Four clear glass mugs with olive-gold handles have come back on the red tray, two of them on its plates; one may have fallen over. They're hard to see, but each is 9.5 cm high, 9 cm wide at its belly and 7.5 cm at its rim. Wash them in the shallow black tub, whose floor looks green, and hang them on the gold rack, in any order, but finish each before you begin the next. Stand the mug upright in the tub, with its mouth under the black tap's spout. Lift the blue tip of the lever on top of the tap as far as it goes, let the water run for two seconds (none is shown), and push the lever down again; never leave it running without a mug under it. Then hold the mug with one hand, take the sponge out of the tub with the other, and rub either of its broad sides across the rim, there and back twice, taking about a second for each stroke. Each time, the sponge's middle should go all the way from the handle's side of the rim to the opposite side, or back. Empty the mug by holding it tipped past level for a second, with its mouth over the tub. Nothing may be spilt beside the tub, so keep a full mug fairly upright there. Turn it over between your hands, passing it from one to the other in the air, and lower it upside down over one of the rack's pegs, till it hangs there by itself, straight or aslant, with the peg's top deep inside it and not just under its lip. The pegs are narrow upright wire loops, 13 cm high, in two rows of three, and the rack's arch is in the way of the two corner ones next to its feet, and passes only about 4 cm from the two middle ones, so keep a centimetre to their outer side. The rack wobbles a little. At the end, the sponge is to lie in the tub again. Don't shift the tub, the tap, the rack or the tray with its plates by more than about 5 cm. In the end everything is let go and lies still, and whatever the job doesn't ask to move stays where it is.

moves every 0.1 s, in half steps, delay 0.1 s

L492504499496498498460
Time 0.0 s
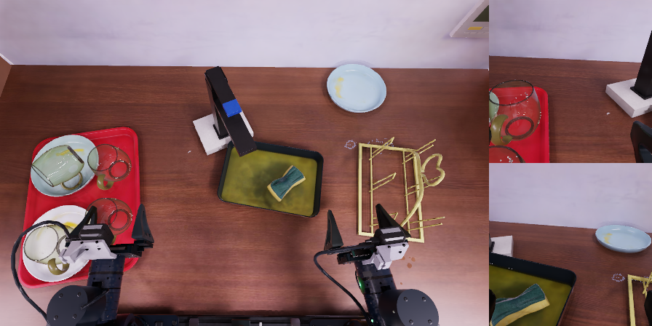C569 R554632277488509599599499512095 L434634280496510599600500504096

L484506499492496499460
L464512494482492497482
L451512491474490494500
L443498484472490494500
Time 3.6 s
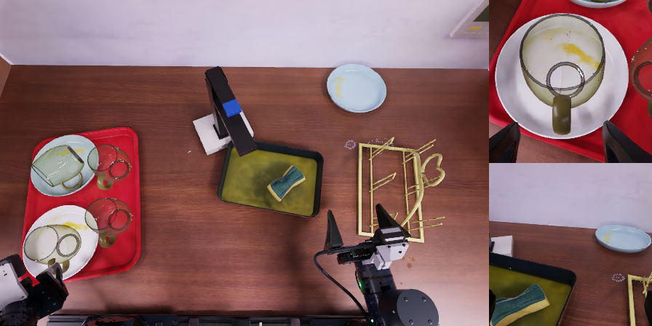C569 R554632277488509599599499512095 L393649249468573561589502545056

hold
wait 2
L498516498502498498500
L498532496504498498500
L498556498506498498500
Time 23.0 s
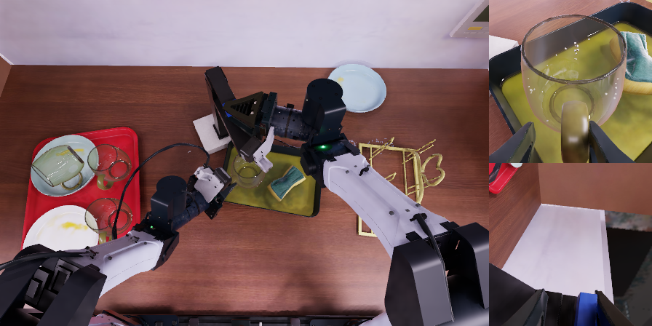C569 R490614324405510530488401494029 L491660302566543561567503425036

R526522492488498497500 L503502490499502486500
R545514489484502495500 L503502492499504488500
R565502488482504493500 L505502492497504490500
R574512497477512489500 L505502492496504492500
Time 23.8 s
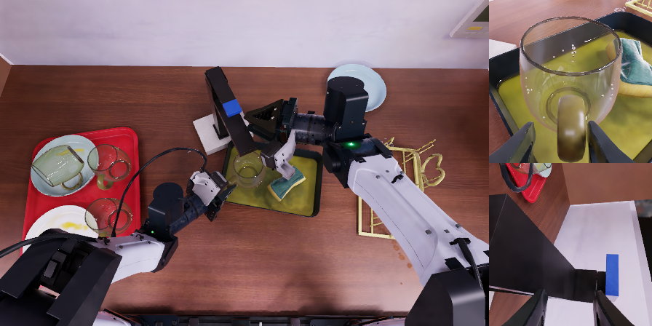C569 R502620320409527530478405521029 L491661301569537562566500425036

R533524510480526471500 L504500496
R530508506486524471540
R526496502488522471540
R526492494488520471533
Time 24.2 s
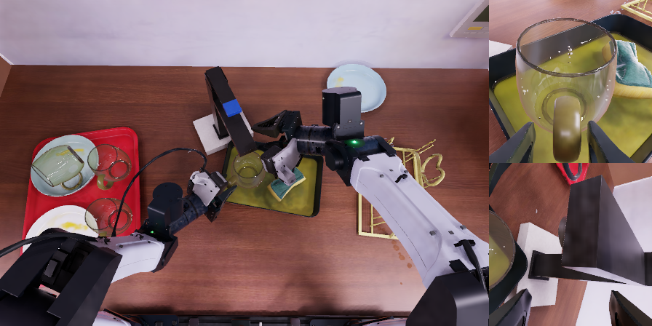C569 R507632317418549530468418547058 L491661301571536561566498425036

R524494492486518469515
R521498487484514469507
R521500487484512469500
R523502487484510467500
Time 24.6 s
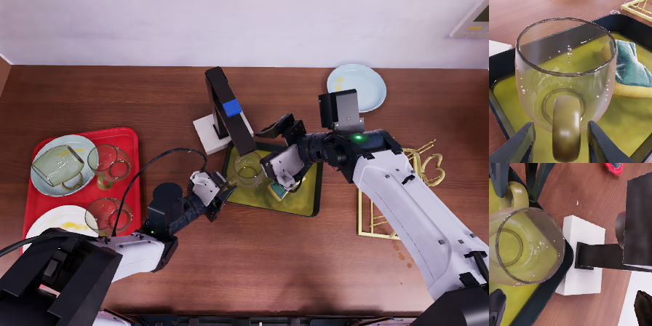C569 R512637311430567524460435564082 L491661301571536561566498424036

R525508488484508467500
R530516492484508465500
R534528494480506465500
R540538499476504463500
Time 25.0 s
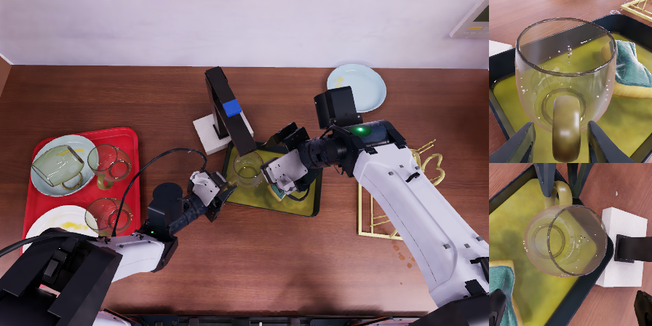C569 R516640305443581514453454575082 L491661301571536561566498424036

R546542505476504461500
R555542517478502461500
R560540522482502463500
R548530527490500473500
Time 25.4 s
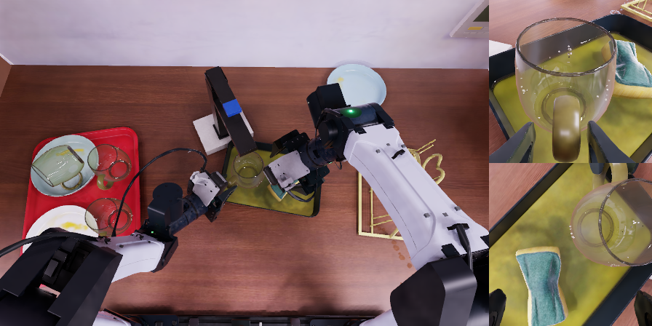C569 R523647302459591497448479583082 L491661301571536561566498424036

R548524529492500476500
R544516529495500480500
R540516530495500482500
R536516526495500484500
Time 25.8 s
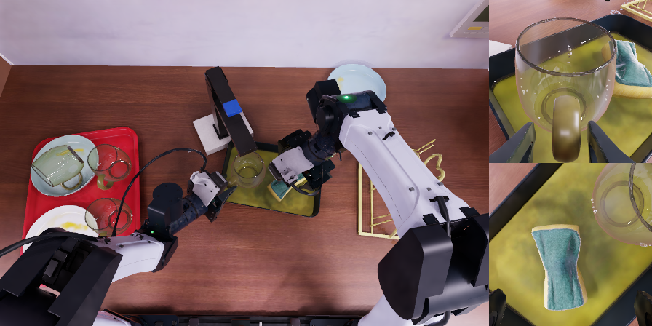C569 R529651303469594489446492584082 L491661301571536561566498424036

R532514524497500486500
R525510522499500488500
R523508521499500490500
R523508521499500490500
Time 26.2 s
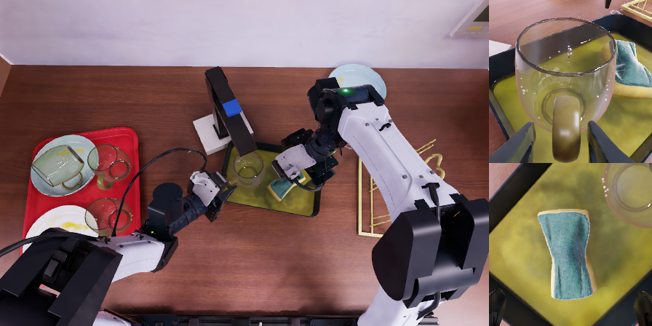C569 R532653305474595485446498584082 L491661301571536561566498424036

R525510520499500490500
R525510520499500490500
R521508519499500492500
R517504517502500494500
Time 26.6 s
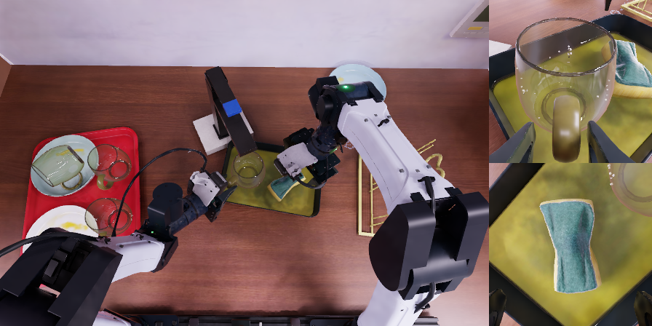C569 R534655305477596483446502584082 L491661301571536561566498424036

R513502515
R511502513
R511500513
R511500513
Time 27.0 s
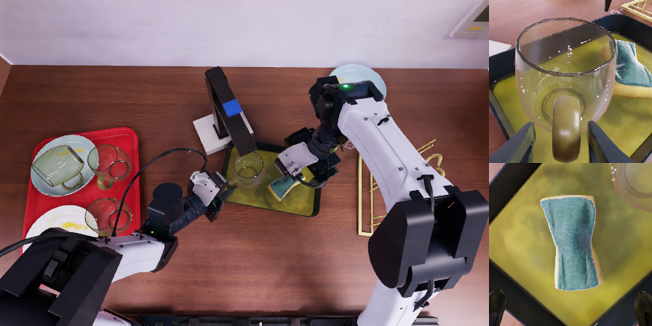C569 R534655306477596483446502584082 L491661301571536561566498424036

R509502511
R506502506
R502502502
hold
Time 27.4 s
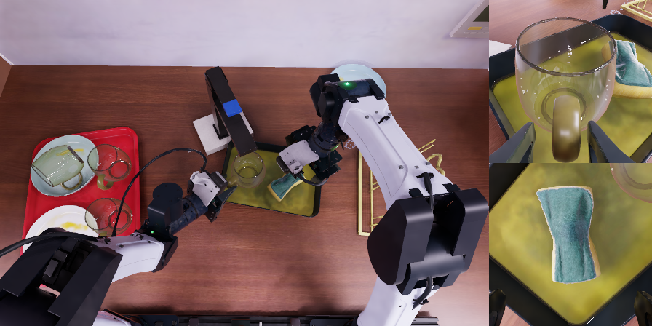C569 R536655307479596484446502584082 L491661301571536561566498424036

hold
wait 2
R498524502 L500502502502498500500
R494546502498504502500 L500504502
R496544498 L500506500
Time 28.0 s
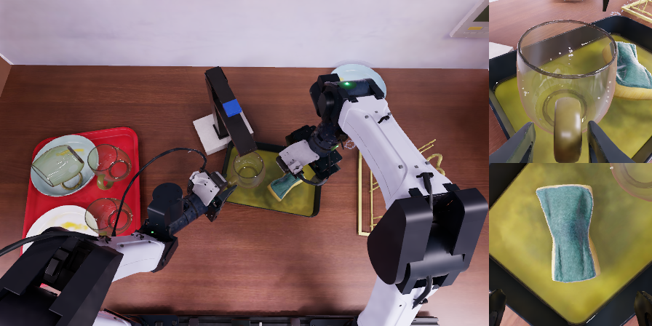C569 R536656308479597485446501584082 L491661301571536561566499425036

R495552486492504501500 L500504500502498500500
R491550489496504502500
R489550489496504502500 L502504498
R489546485494504502500 L504504498500498498500
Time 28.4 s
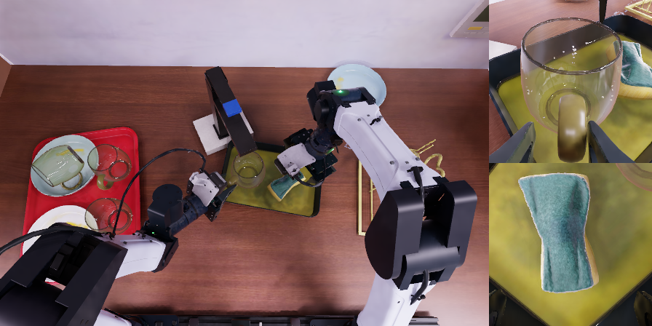C569 R535663309479597486446501584082 L491661301570535563567500426036

R487538485494506502500 L504502498
R489526485494506502500 L502502498
R487522485494504502500
R487524487494504502500
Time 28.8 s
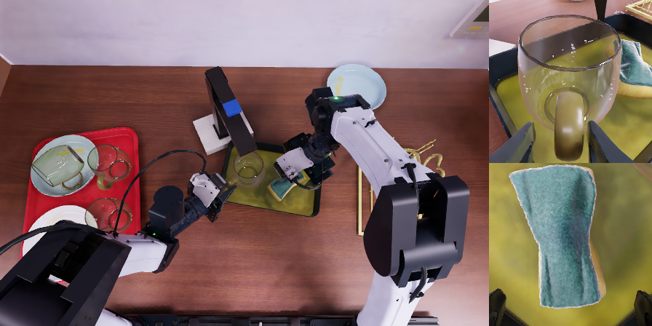C569 R536667309479597485447501585082 L491662301569535563567500426036

R487528485494504502500
R485530483494504502500
R485530483494504502500
R483524485496502502500
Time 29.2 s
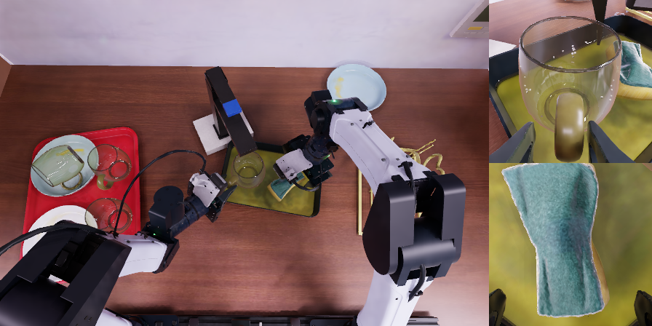C569 R536669308479597485448502585082 L491662301569534563568499426036

R485518485
R485512485
R483512485
R483512485
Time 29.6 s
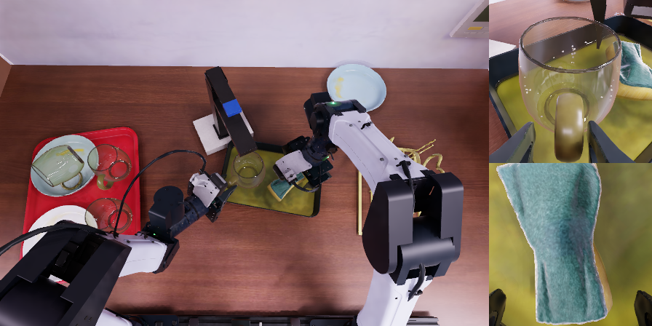C569 R536671308479597485448502585082 L491661301569534563568499426036

R485510485
R487506489
R492502495
R494500498
